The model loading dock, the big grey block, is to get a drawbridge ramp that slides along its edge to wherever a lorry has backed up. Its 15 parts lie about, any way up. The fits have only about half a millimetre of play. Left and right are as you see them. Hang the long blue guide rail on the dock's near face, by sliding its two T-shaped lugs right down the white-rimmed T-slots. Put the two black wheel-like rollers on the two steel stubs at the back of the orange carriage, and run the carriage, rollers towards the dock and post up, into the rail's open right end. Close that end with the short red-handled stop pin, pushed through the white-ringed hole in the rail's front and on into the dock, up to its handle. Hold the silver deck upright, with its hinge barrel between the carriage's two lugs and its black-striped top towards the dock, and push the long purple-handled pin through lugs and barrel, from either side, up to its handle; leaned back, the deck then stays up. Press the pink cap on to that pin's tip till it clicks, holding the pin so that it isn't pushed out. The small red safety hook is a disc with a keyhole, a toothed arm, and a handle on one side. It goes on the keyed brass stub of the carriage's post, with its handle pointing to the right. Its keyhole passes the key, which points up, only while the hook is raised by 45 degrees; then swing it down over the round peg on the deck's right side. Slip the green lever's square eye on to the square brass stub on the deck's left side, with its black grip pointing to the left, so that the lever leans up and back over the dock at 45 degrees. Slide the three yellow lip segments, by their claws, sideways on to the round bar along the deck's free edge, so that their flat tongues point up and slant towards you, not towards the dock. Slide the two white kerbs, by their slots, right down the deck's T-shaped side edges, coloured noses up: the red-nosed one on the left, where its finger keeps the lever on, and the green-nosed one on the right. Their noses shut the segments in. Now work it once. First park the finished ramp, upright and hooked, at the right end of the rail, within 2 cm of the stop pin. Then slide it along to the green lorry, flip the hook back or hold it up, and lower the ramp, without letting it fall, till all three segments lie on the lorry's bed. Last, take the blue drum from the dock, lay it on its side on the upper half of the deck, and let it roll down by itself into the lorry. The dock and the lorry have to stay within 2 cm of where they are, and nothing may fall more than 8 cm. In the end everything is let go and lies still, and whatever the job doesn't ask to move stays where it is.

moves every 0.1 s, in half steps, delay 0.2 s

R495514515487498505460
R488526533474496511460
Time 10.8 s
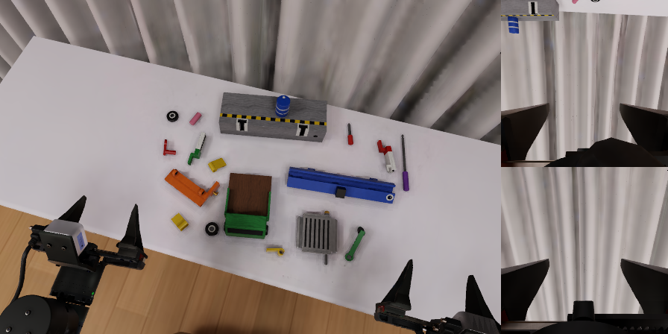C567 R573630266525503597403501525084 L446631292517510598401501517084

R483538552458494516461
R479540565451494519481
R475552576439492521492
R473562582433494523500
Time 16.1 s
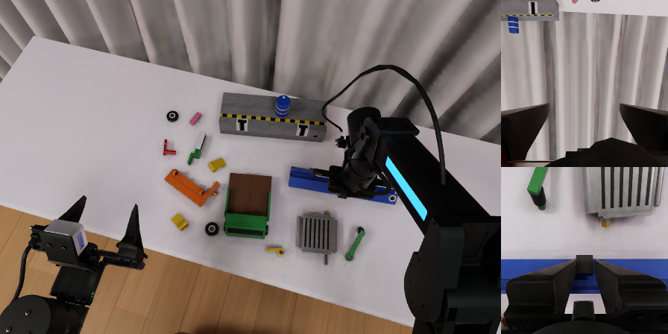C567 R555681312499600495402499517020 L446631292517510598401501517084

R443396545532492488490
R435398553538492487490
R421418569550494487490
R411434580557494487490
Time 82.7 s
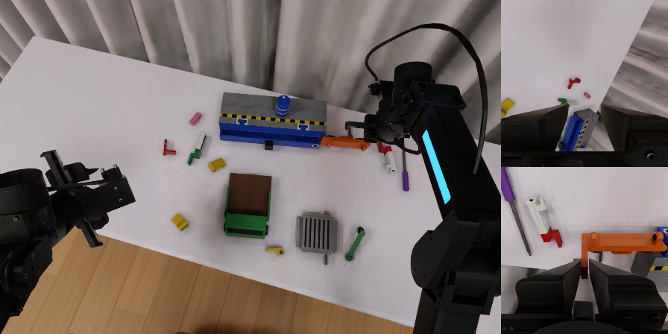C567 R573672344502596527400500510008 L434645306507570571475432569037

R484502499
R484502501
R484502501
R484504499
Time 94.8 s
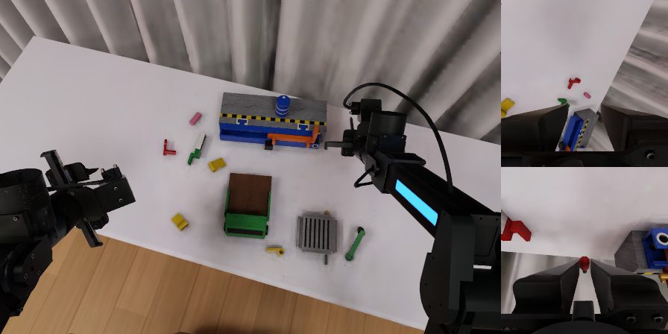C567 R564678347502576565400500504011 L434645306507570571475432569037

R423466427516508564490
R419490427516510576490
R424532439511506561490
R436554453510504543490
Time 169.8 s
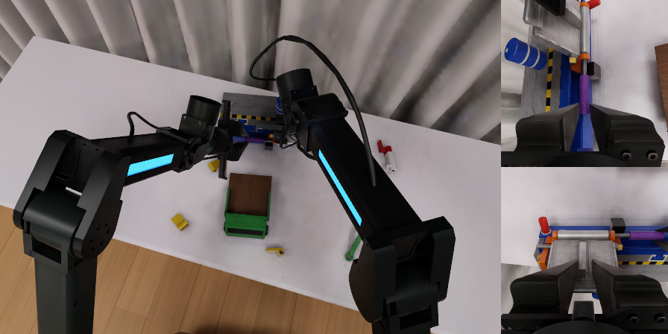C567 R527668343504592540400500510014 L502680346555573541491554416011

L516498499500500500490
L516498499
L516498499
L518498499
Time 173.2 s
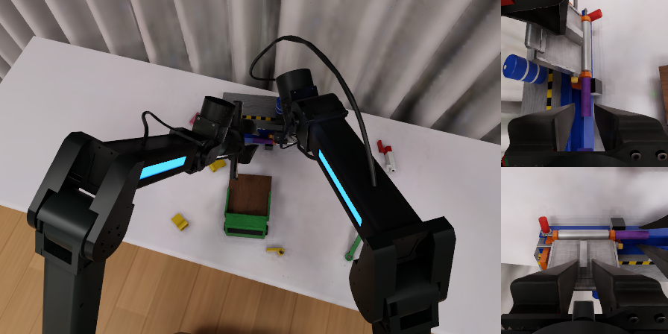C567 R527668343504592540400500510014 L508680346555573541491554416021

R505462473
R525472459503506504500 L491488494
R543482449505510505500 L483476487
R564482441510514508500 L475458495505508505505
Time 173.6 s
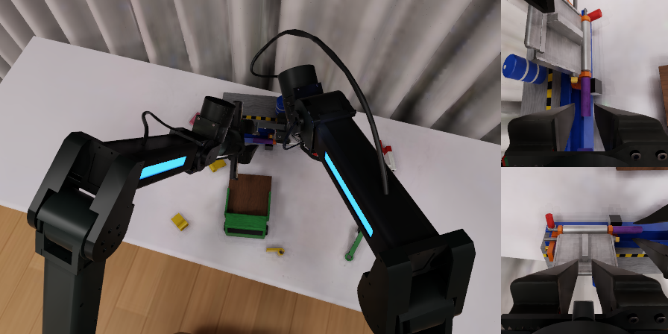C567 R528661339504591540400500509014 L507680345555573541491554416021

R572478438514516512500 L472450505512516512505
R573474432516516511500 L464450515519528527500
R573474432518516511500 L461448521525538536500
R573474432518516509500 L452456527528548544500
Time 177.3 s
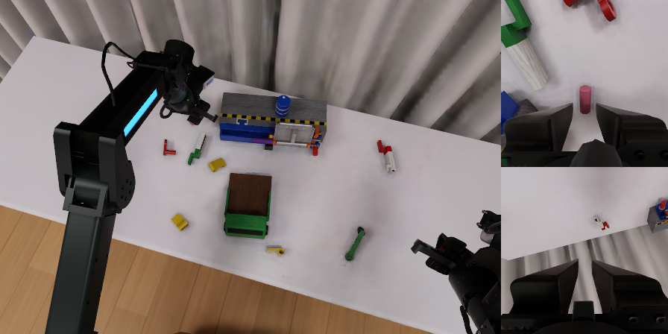C567 R586644280517570569411480542014 L467689367513597520416500554026

L503510506
L501508506
L501508508
L501510508
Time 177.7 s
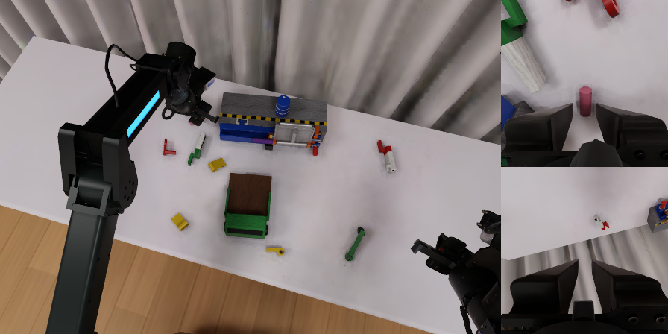C567 R586644280517570569411480542014 L468691367513597521416500554026

L501506506502500500474
L501502504502500500474
L498502500500500500486
L498502500500500500488
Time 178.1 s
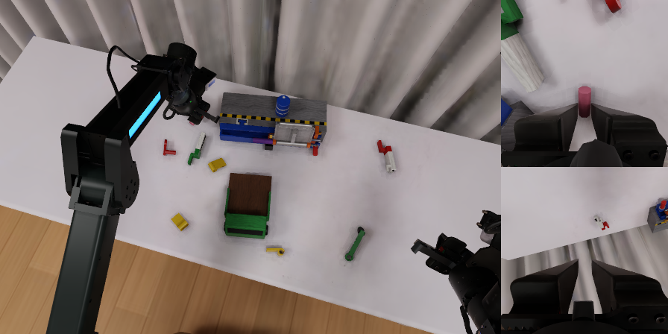C567 R586644280517570569411480542014 L468692368514597521416500554013

L498502500500500500488
L500502500500500500488
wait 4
R483504505504506511513 L498486500
R468506512508510523513 L500468500
R444512518511518539508 L504448491497496494490
R431516523511524551500 L512430486496492491490
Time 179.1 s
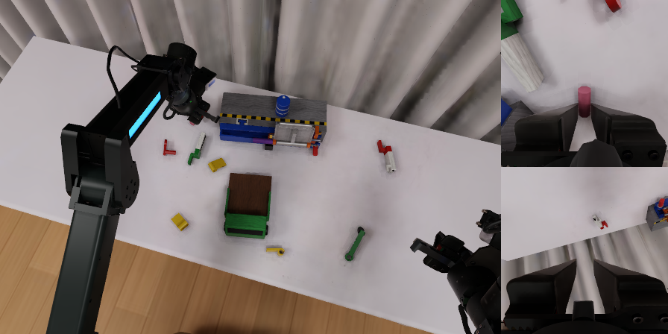C567 R584644281516570570413477543022 L468692368514597521416500554013

R420518527511530561500 L525410473492484481490
R414518530511534569500 L535402459487476474490
R410520533507534572500 L552398440478470468490
R410518533506534574500 L562398429473464462490
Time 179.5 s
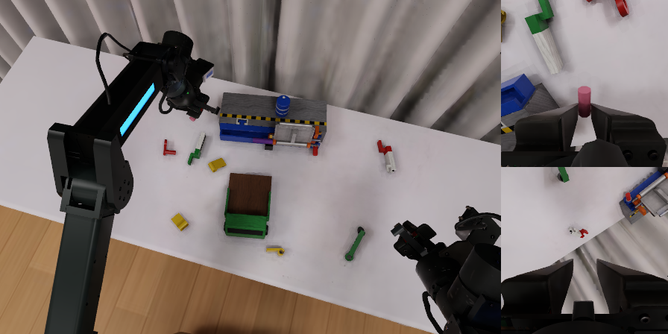C567 R570646286503568574430449550026 L471680365520596518413509548013

R410518531502532575500 L572414417462458458490
R410516531498532576500 L575426413455454455490
R410516531493530574500 L579442408447454457490
R410516531489530573500 L579448408443454458490
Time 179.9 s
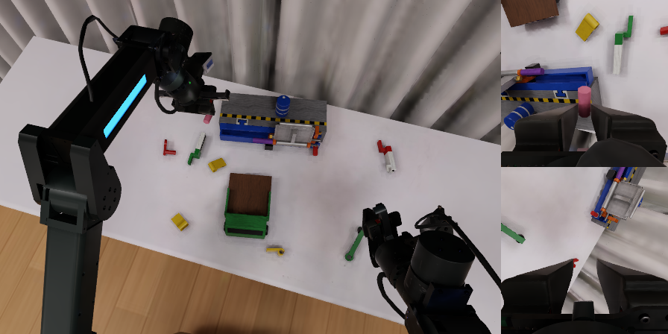C567 R553650292487564576470425558026 L482664352539592507410536523013

R410514533485528574500 L581460408438456463490
R412512532483526574500 L579466412437458465490
R414514530479526571500 L578488414434460472490
R416514530476524569500 L576504417432464474490
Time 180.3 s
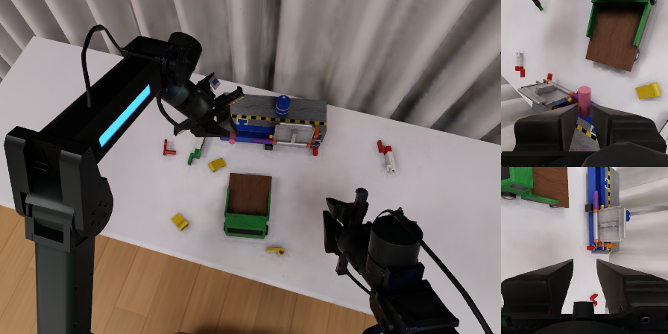C567 R536653298472560574514426566026 L497658335561579489421558479013

R426516528476520559500 L566526431441470478490
R433518525477516551500 L557536445450476483490
R452524527483510532500 L542534464463484488490
R469528528490506514500 L532534474472488493490
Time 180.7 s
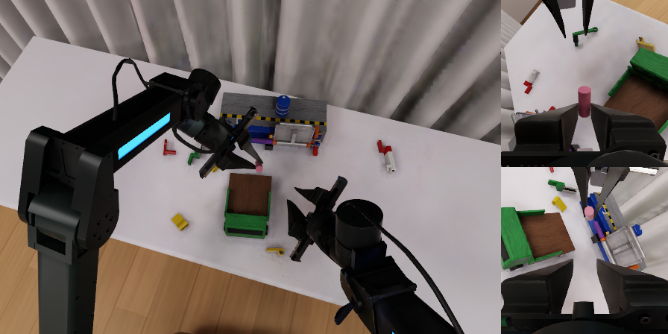C567 R521655304458556571548447570026 L510662319575561474438551441013

R487522517495504505500 L516520487485494497490
R497512505 L508502497493498497490
R500508498 L502494500
R501510496 L500494500
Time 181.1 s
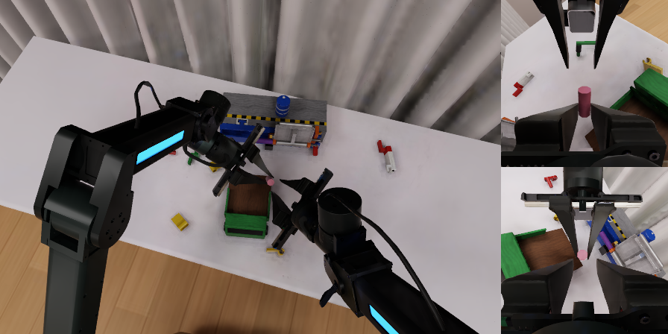C567 R515658308454555570555456571026 L514668314579554470444543430013

R501510496 L498494500
R501510496 L498494500
R501510496 L500494500
R501508496 L500496500
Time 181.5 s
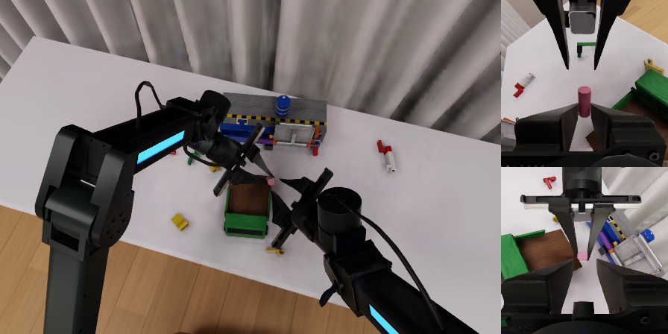C567 R515658308454555570556456570026 L515668314579553470444544429013

R501506496
R502504498
hold
hold
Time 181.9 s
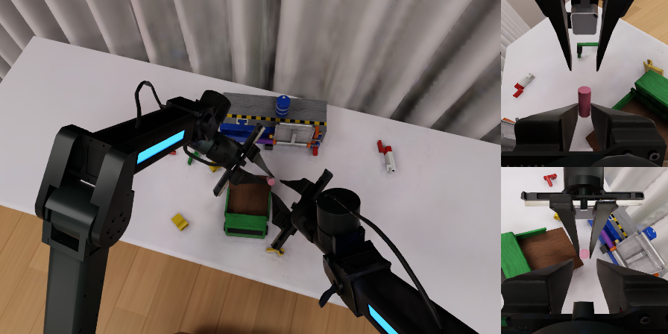C567 R515659308455556570556457571026 L515668314579553470444543429013

hold
R495508507
R490514514
R489510516
R491502518
R491502516
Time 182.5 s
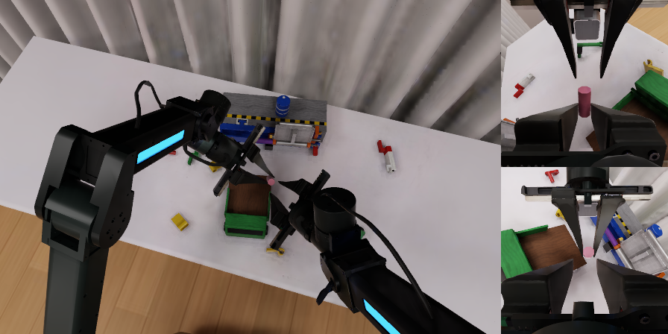C567 R515662309455557569556458571026 L515668314579553470444544429013

R492502514
R492500512
R494500511
R494500511
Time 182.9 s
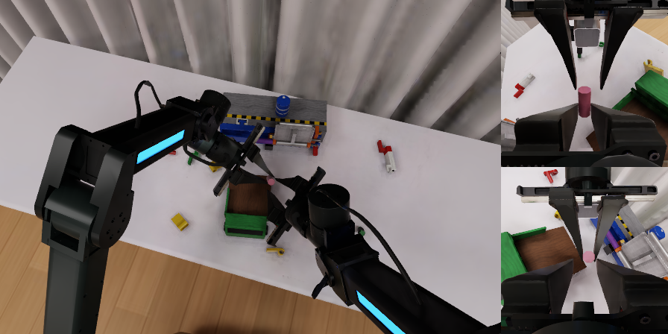C567 R513663311455557569556457571026 L515668314579553470444544429013

R494500511
R496498509502498502474
R497496507502498502474
R494498501502498502486
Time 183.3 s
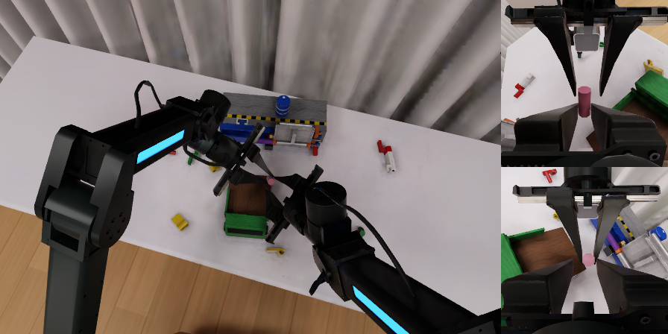C567 R513664312456556570556457571020 L515668314579553470444543429013

R496498501500498500487
R496498501500498500487
R496498499500498500487
hold
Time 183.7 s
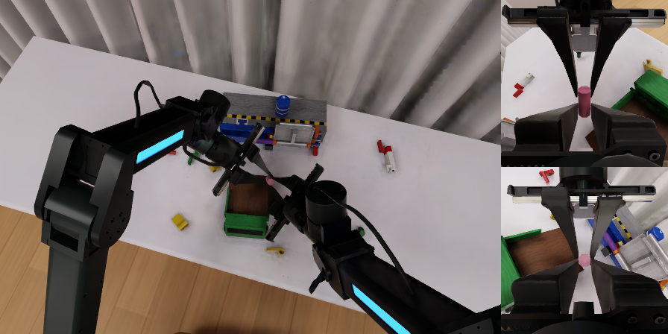C567 R513664313456556570556457570013 L514668314579553470444543429013

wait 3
L502498500500500500514
L502498500500500500511
L502500500500500500509
R503498504
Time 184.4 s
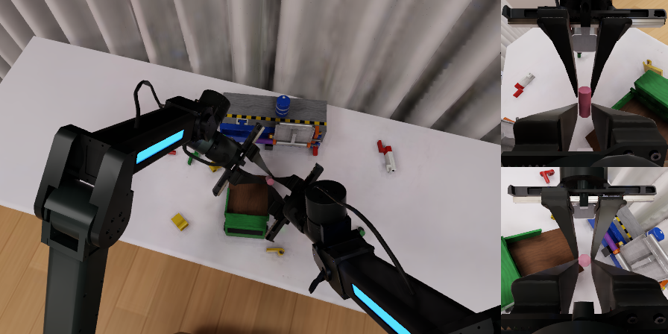C567 R512664313455556570556457571013 L514668314579553470444543429019

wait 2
L491496504
L483492505
L475488509
L473488509
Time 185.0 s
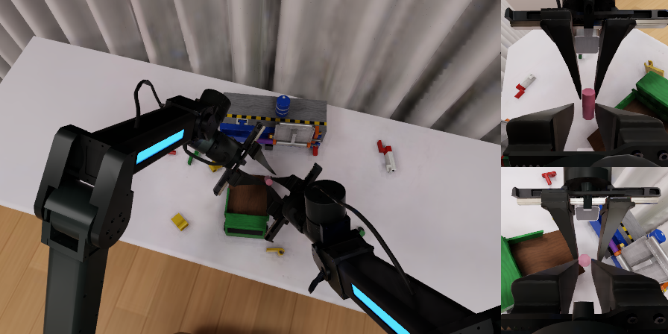C567 R512664313455556569556457571013 L515667315579553470444544430023

L473486507
L474486505
L484492503
L492498499
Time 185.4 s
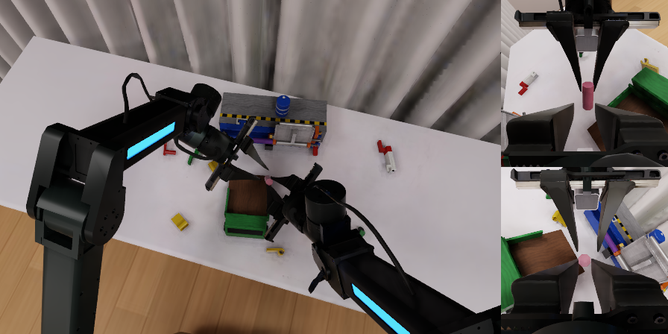C567 R512664313455556570556457571013 L510664317580553470445544429023

L497500496
hold
hold
hold
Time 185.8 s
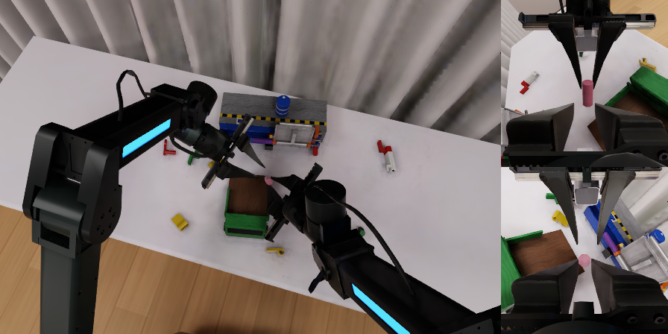C567 R512664313455556570556457571013 L509663317580553470445544429023

hold
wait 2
R502500491504490491490 L487494506504500501500
R507498482509482480490 L476486511506502499500
R513498471514468467490 L478486514521508494500
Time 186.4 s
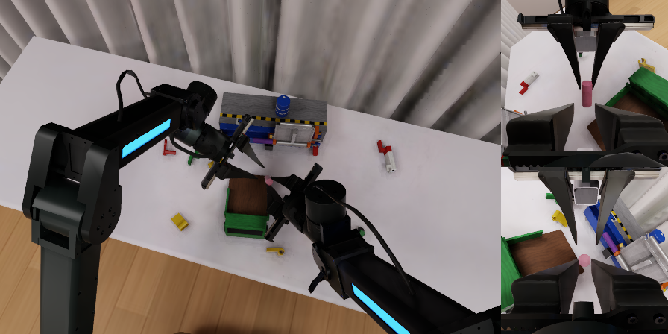C567 R512664313455556570555456571013 L509663317579553470444544430023

R515498469519458458490 L485492517535514490500
R519502470521448451490 L493498520552522484500
R521502472525442447490 L496500521564528482500
R524504477527438448490 L495500527574532480500
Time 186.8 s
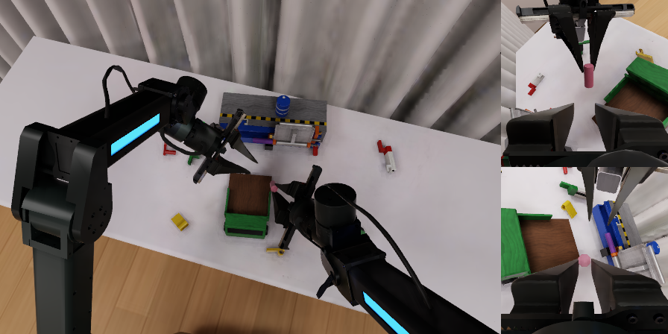C567 R515663309453559566530441575013 L505661319580553473443556440023

R523506483529436450490 L493500530578534481500
R525506493532436451490 L493504530580532483500
R526506497534434453490 L493506530580532483500
R527508503537432457490 L494508534581532485500
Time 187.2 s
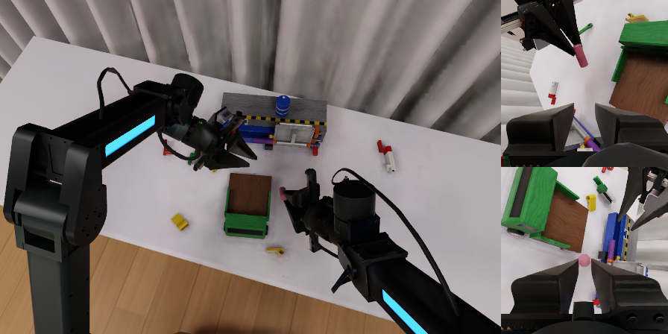C567 R520664305449564557483427567013 L504661322582554480443580480023

R527512505537432459490 L496508531581534487500
R528510511540432462490 L496508531583534489500
R529510513542430464490 L496508531583532489500
R529512515543430468490 L494510532584532491500
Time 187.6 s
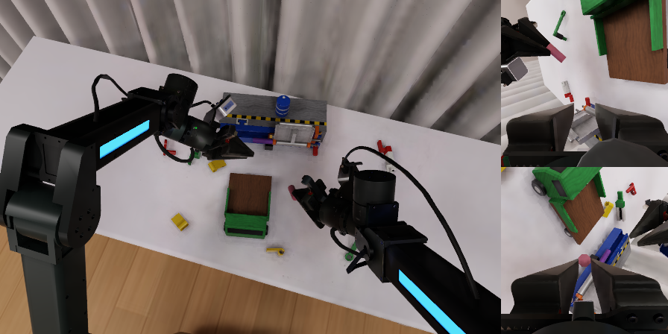C567 R526665306444567550443426535013 L503663327584553489452582530023

R529512515545430469490 L494510534584532493500
R528512517548432473490 L494512534584532495500
R528512517550432474490 L496514531584530495500
R528512519553434476490 L496516531583530497500
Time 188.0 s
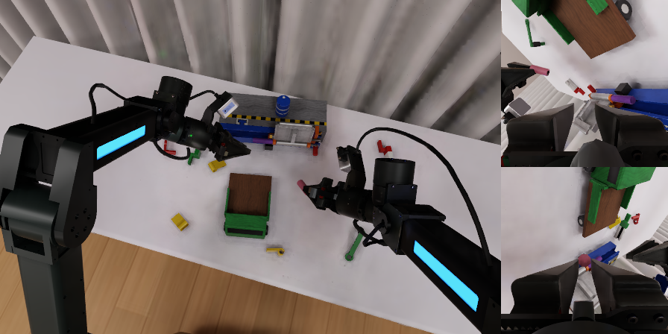C567 R532668310438566543424436489013 L502665331586552498466559573023

R528510521553434478490 L496518531583530499500
R527510525556436482490 L494524532584528501500
R527512525558436483490 L493530530582528501500
R528514529561440487490 L493530530582528503500
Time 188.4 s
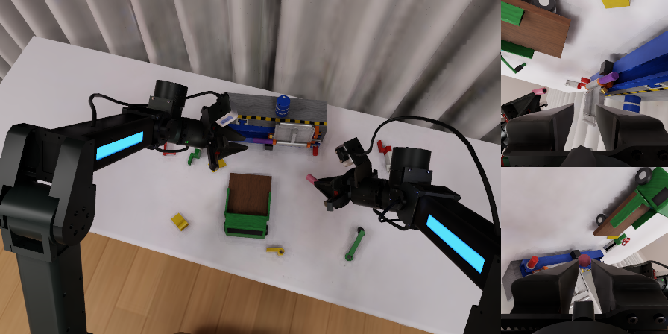C567 R539670315432563538429459443013 L500668336587548507483515597023

R529514535561440487490 L495528527580526505500
R530516543563444488490 L496528523572522505500
R531518545565446490490 L496526523566520504500
R532520553568450492490 L516526519543514504500
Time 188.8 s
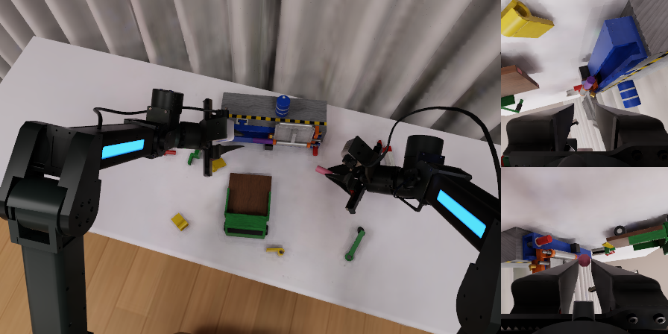C567 R546674323426558535453493412013 L499673341588545516500467595023

R531520559568454494490 L534526516523508502500
R527520558560460495490 L528518511508502501500
R522520555554466496490 L517510503
R492512532533478500490 L502504502
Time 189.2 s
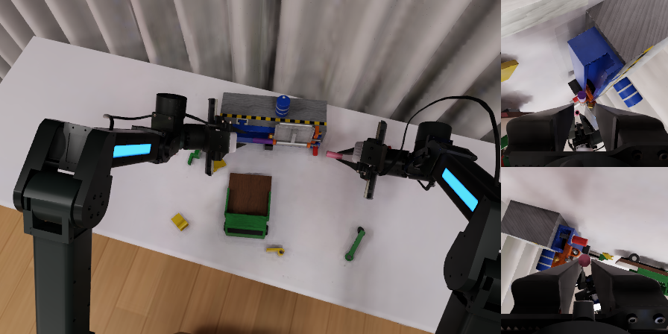C567 R554678336420549535482536409013 L501677344588542520508445583023

R462506513515488503490 L500504502
R464498503503494506490 L500506500
R474496501499496506490 L500504500
R491494498497500507490
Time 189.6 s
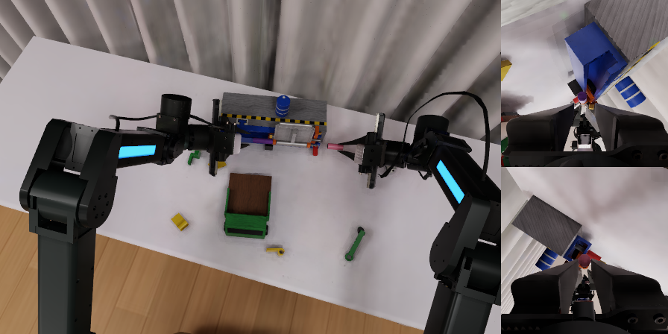C567 R554681342418545535494555416013 L502678344589542520508444583023

R497494496497502507490
R495496495497500507490
R495494497497500507490
R495494497497500507490
